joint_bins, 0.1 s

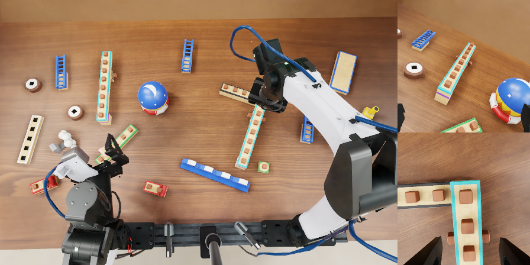R joints 15 105 78 -51 9 38, 375 -178 97, 22 -10 -97, -41 -91 1, 48. L joints -6 2 6 -18 -20 -23, 226 285 168, 94 24 -23, 31 -90 32, 92. Camera 61 29 780, 30 -1 -95, -2 -100 0

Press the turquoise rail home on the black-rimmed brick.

128 129 129 128 129 128 132 128 128 128 128 128 128 255
